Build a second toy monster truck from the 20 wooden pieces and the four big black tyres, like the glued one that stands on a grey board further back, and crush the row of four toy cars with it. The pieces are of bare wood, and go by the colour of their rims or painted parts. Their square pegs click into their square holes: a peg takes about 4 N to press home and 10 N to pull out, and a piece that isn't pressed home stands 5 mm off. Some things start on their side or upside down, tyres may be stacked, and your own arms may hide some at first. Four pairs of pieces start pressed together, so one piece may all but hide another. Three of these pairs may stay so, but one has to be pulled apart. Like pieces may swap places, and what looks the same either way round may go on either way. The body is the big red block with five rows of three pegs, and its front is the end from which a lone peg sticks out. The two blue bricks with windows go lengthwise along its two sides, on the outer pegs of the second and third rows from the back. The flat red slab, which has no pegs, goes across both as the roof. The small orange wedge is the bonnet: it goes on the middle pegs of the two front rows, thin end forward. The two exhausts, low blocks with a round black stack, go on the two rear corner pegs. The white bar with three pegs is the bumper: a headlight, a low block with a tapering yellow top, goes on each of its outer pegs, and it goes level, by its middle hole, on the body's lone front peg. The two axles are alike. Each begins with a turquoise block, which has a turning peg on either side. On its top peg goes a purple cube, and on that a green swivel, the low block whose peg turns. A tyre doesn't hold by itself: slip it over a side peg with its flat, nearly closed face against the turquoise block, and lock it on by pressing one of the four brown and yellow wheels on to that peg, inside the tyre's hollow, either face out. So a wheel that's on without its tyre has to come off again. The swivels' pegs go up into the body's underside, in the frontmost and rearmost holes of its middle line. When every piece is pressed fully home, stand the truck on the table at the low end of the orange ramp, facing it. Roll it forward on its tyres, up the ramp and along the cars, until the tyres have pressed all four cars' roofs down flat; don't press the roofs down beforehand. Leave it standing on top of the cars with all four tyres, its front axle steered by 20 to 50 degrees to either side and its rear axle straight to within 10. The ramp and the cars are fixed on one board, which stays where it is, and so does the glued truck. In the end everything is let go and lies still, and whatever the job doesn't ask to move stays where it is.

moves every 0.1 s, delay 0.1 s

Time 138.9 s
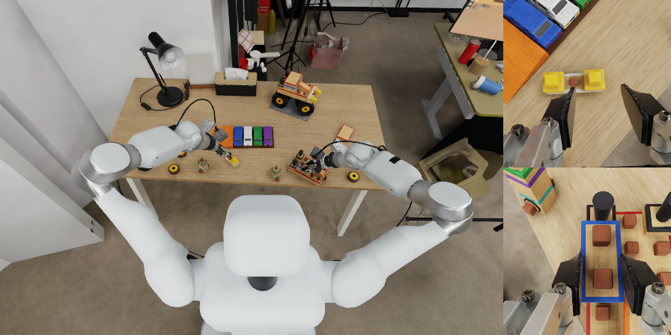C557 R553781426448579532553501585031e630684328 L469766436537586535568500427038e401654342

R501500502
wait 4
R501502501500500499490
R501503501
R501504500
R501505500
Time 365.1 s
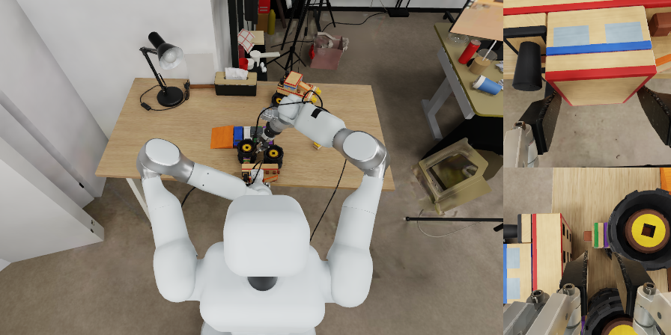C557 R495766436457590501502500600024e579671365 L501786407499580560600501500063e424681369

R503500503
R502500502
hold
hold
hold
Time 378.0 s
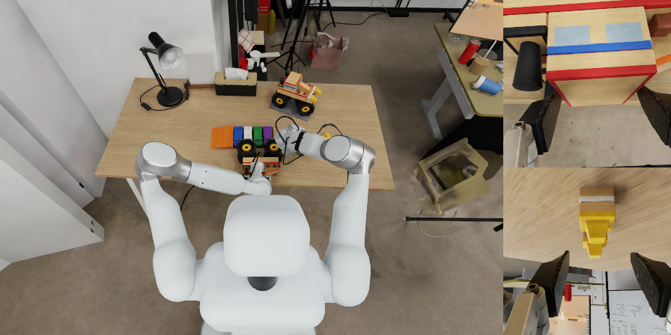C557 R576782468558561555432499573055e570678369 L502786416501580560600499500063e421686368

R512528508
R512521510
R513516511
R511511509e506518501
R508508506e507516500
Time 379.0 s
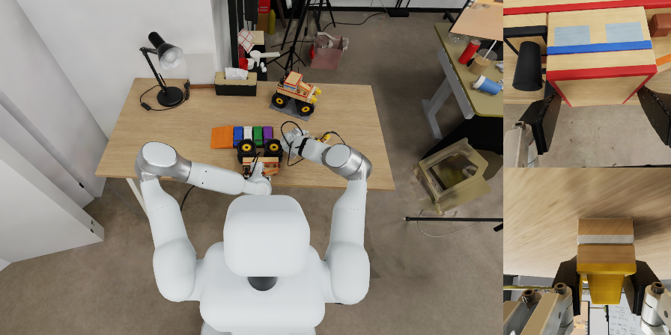C557 R583794474558561554432500573031e574692371 L502786416501580560600499500063e421686368

R501500500500500500489
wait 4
R500494499
R500488499
R491476491496504509490
R481468483493507517490
R472466479492510525490e532479486
R465475472489512530490e535489485
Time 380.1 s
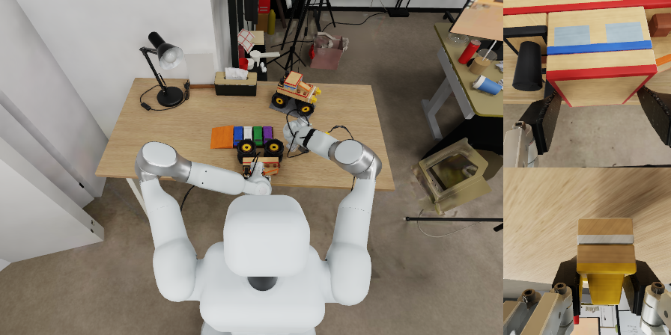C557 R579786469551574545438495578031e580685368 L502786416501580560600499500063e421686368

R463485469488513533490
R464487471489512532490
R467491471489513531490
R467494471489513531490
R468499471489512530490
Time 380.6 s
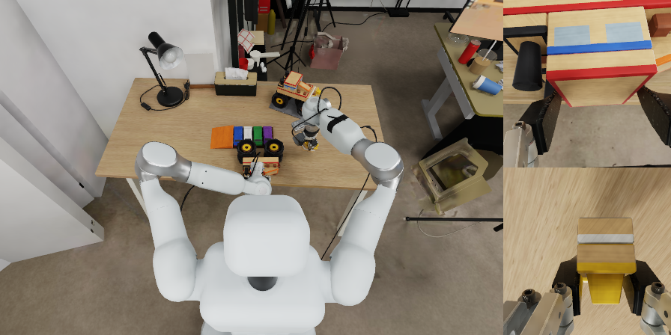C557 R560779452506598518465485592031e596685361 L502786416501580560600499500063e421686368

R471502471489512529490
R474505474490510526490
R477507476491509522490
R478509479492507519490
R479509481493506518490
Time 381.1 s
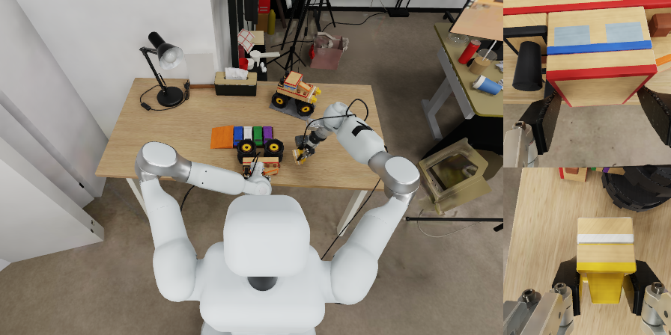C557 R546781439462592504489492599031e609695355 L502786416501580560600499500063e421686368

R481510482493507517490
R482510481493507517490
R489506488496503510490
R496503495
R497498500
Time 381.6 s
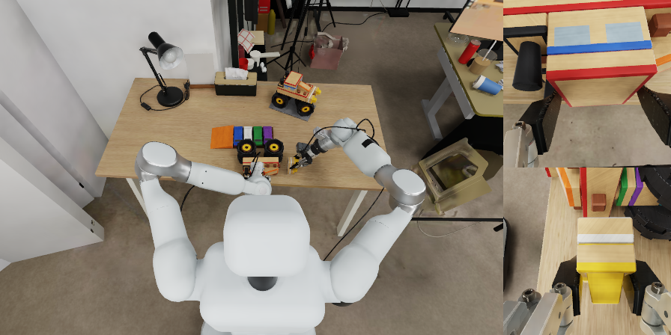C557 R539785431441581500500500600031e615704350 L502786416501580560600499500063e421686368

R498499500
R498499500
R497499499
R498499500
hold
hold
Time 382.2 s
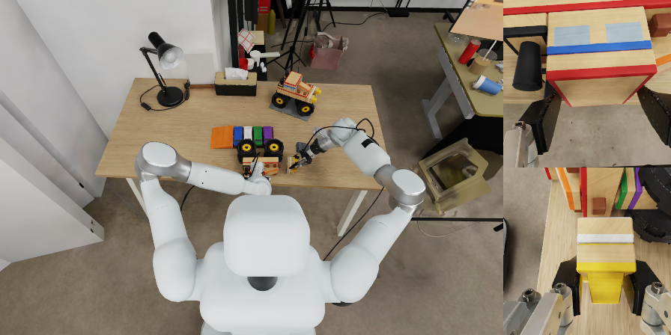C557 R538785431441581500500500600031e615704350 L502786416501580560600499500063e421686368

hold
hold
R492500500
R484501500500499501490
R482500499
R486500499
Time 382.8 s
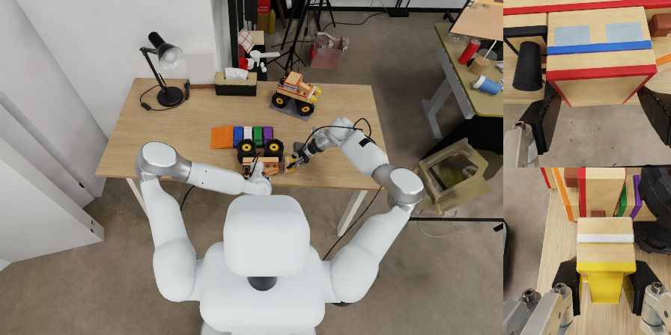C557 R534784431440580499499500600031e614705351 L502786416501580560600499500063e421686368

R493500500
R496500499
hold
hold
hold
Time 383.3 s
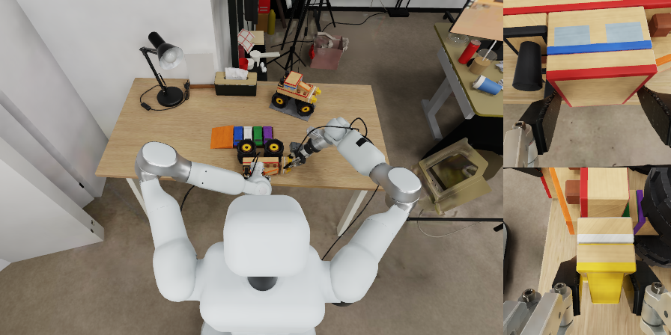C557 R531784431440580499499500600031e612705352 L502786416501580560600499500063e421686368

hold
R499501500500499501490
R498502501501498502490
R497502501
R497501500
R496500500
R495500500
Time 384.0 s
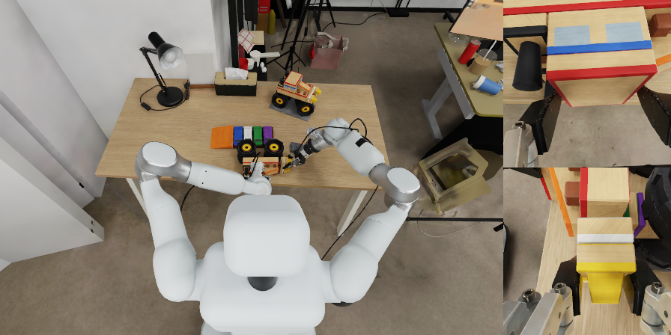C557 R531785431439579499497499600031e612705352 L502786416501580560600499500063e421686368

R493500500
R492500499
R491500499
R489499498
R488499498
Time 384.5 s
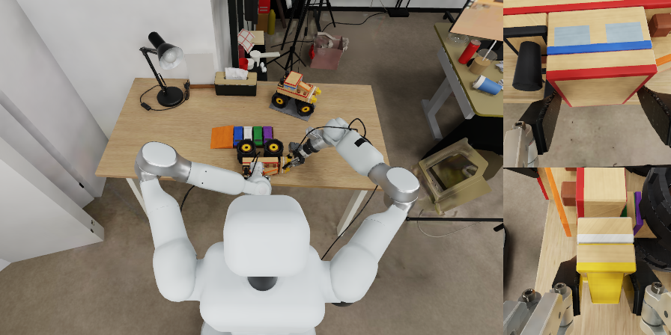C557 R530785432439579500498499600031e612705352 L501786416500580560600499501063e421686368

R487498498
R485498498
R484497497500498502490 L502500500
R483497497500498502490 L503500500
R482497496500498502490 L504500500
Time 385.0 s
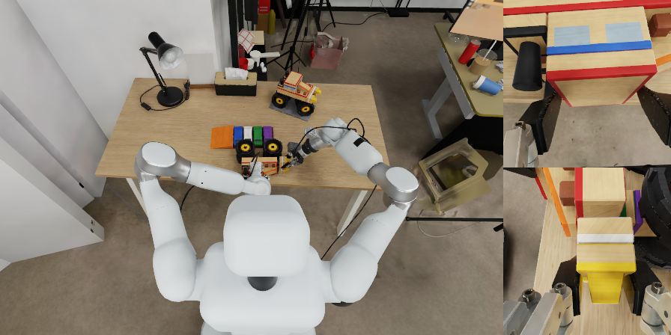C557 R529785432440580500499499600031e611705353 L500786416499580560600500501063e420686368

R500500500500500500490 L504500500
R500500500 L505499499
R498500499 L505499499
R497500499 L505499499
R497500499 L505499499
R499500499 L504499499
R500500499 L504499500
R501500499 L505499500
R501500500 L504499499
R502500500 L503499500
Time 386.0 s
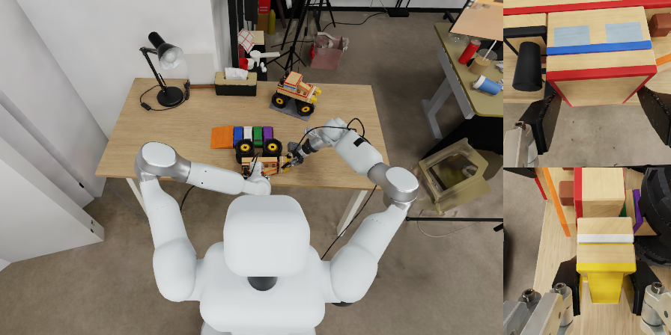C557 R529785432440580500499499600031e611705353 L501786416500580560600499501063e420686368

R502500500 L503499500
R502500500 L502500500
R503500500
R503500500
R503500500
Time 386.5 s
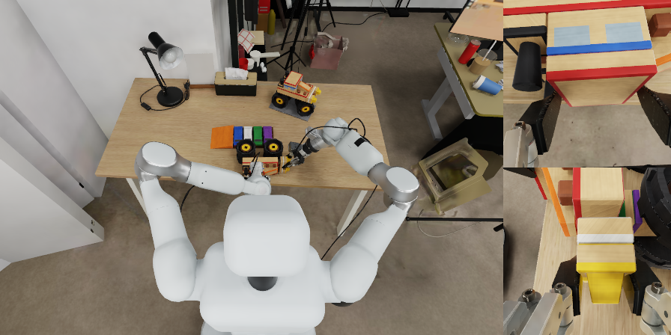C557 R530785432440580500499500600031e612705353 L501786416500580560600499501063e421686368

R504500500
R505500500
R505500500
R505500500
R506500500
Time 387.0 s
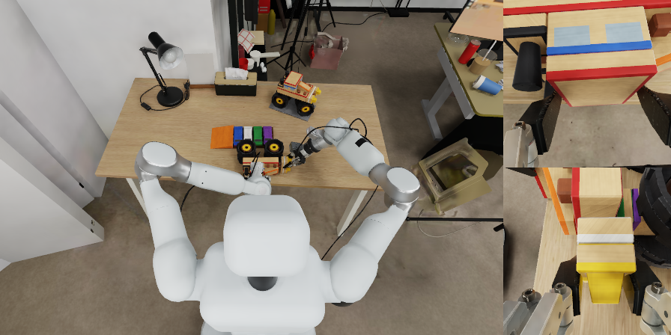C557 R531785432439579500499499600031e612705352 L502786416501580560600499500063e421686368

R507501500
R507501501
R507501500
R506501500
R504501500
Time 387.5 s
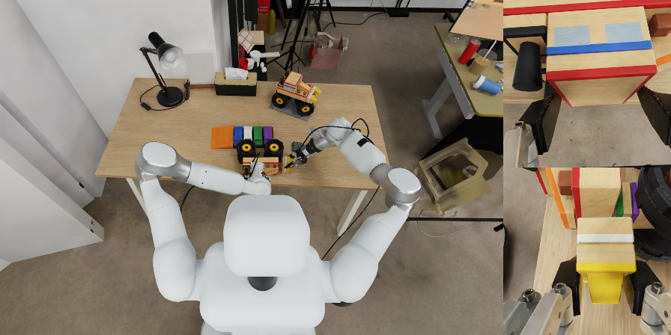C557 R533785432439579500499499600031e613705352 L502786416501580560600499500063e421686368

R502501500
R502501500
R502501500
R502501500
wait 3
R507496499500499501490
R513492497500497501490
R510494500
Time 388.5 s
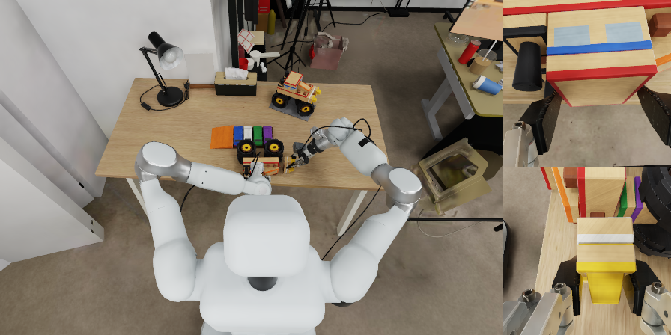C557 R536784431439579498497500600031e613705351 L502786416501580560600499500063e421686368

R502497501
hold
hold
R491501499500501501490
R483501498500502502490
R482503497
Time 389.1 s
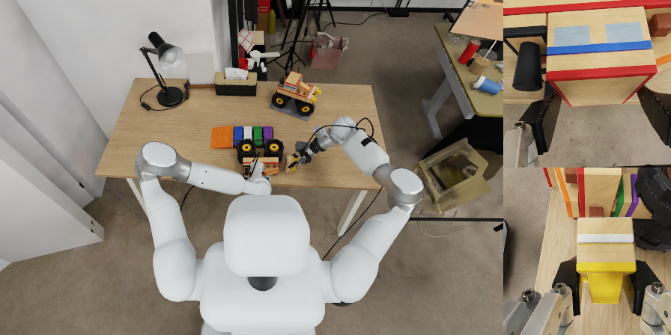C557 R536784432438579499498499600031e614705351 L502786416501580560600499500063e421686368

R486503497
R491502499
R494500499
R497499500
R498499500
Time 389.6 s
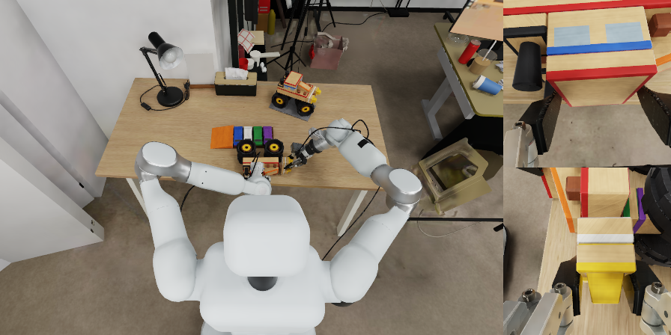C557 R532784431438578499498499600031e613706351 L502786416501580560600499500063e421686368

R498499500
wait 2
R496501500500500502490
R494501500500499502490
R495502499
R496500500
R495499500
R494499500
R492499500
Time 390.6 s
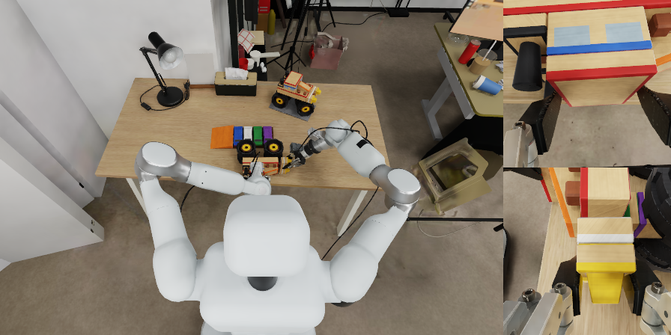C557 R530785431437577499498500600031e613706352 L501786416500580560600499500063e420686368

R491500500
R489499499
R491498499
R491497499
R489497499
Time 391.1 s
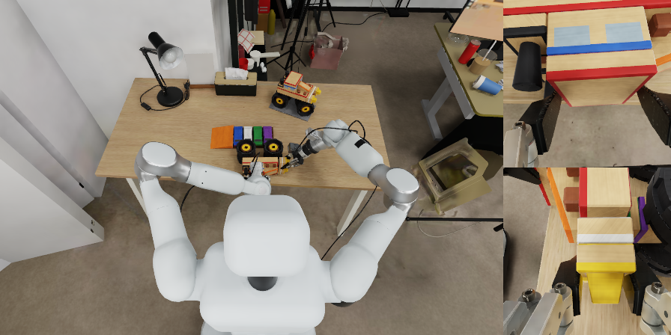C557 R528785431437577499499500600031e612707352 L501786416500580560600499501063e420686368

R488497498500498502490
R487497498
R486497498 L502499499
R484496498 L502499499
R484496497 L503500499
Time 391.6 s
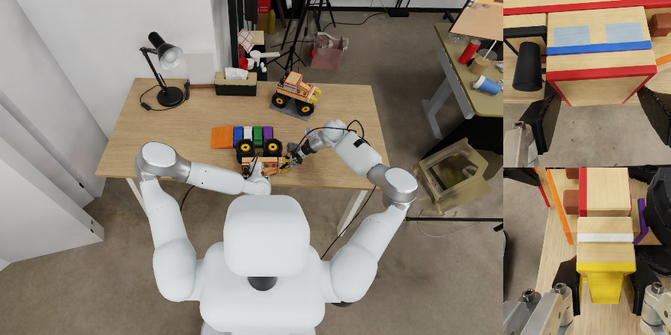C557 R527785432437577499499500600031e611707353 L501786416500580560600500501063e420686368

R484495497 L504500499
R484494497500498503490 L504499499
R500500500500500500490 L504499499
L505499499
R498499499 L505499499
R498499499 L505499499
R499499499 L504499499
R501499500 L504499499
R501499500 L504499499
R502499500 L504499499
R503500500 L504499499
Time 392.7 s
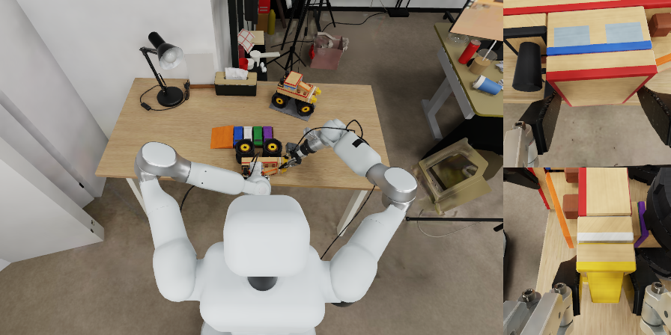C557 R526785432437578499499500600031e611707353 L501786416500580560600500501063e420686368

R503500500 L503499499
R504499500 L503499499
R504499500 L502499499
R504500500 L502499500
R505500501
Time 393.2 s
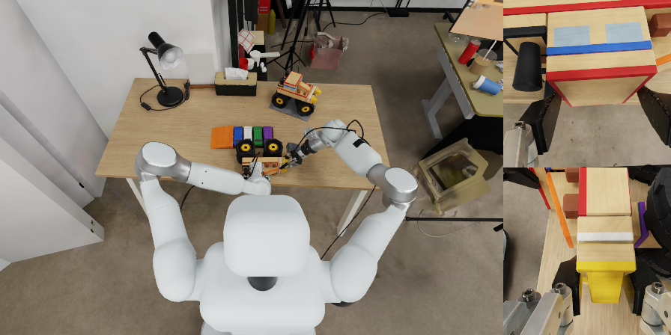C557 R527785431437577499498500600031e611707353 L501786416500580560600499501063e421686368

R506499501
R506500501
R507500501
R507500502
R508500502
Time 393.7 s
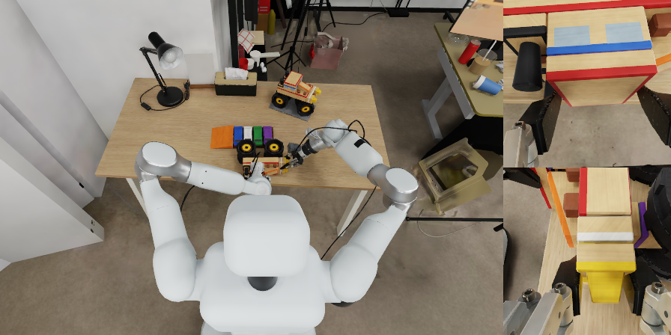C557 R528785431436577498498500600031e612707353 L502786416501580560600499500063e421686368

R509500502
R510500502 L498500500
R511501503 L497501501
R510501503 L497501501
R500500500500500500490 L497501501
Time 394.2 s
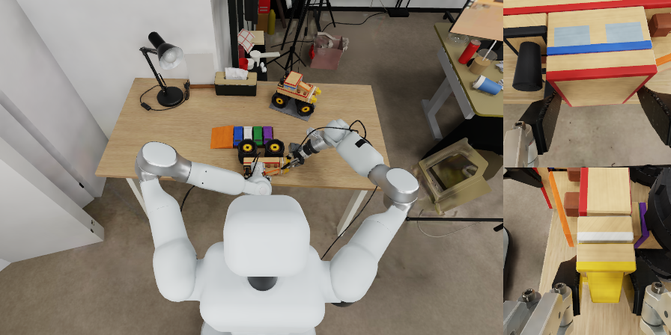C557 R529785431436577498497500600031e612707352 L503786416502580560600498499063e421686368

L497501500
L497501500
R503500501 L497501500
R503500501 L498501500
R502500500500500500517 L498501500
R502500500500500500517 L498501500
R502500501500500500514
R501500501500500500505
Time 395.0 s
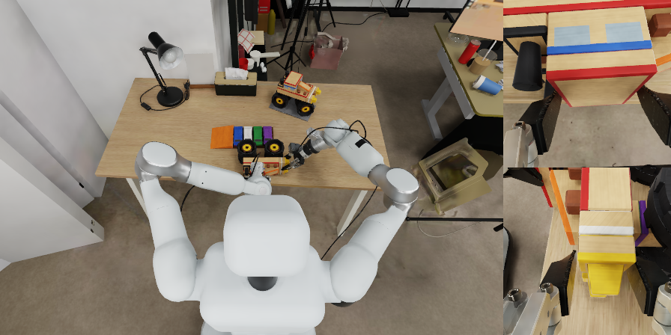C557 R529785431436577498497500600045e612707352 L502786416501580560600499500063e421686368

hold
hold
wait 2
L500496502
L501491504
R503496500 L502481508502500499490
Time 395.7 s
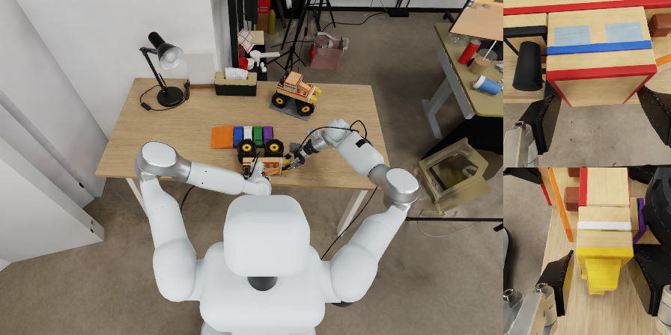C557 R529785431436577498497500600047e612706352 L502786416501580560600499500063e420685368

R507491500 L503471512504499499490
R518479499 L504466516505500499490
R527470498 L506466516505501499490
R540464493 L505467519505501499490
R547464487 L505467521505500499490
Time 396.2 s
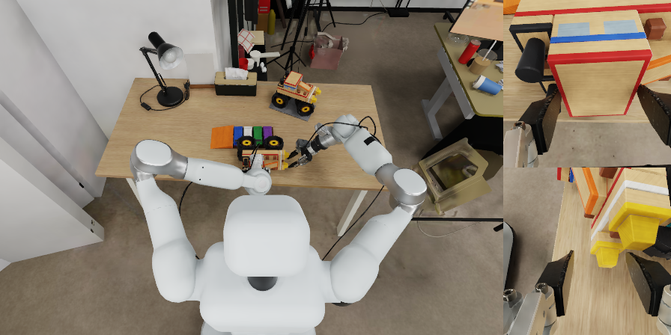C557 R538776429436577497497501600047e616703349 L501775421500577564600500501063e419680366

R550466486 L505468523505500499490
R547467486 L504469524505500499490
R526480492 L503479516503500499490
R507492499 L503489508
R498500500 L504494502
